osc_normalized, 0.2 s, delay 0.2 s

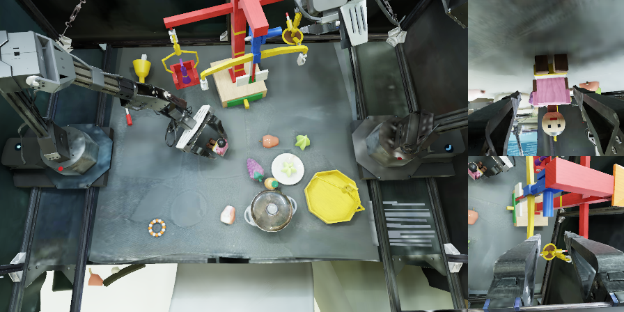R 136 -140 412, 29 56 -78, 83 26 50, 27. L 17 40 36, -36 -62 -70, 87 -50 0, 63. Camera -257 -3 828, 29 0 -96, -2 -100 0

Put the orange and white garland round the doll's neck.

[0.000, 0.000, 0.000, 0.000, 0.000, 0.000, 0.12, -0.089, 0.095, 0.137, 0.070, -0.102, -0.129, -1.00]
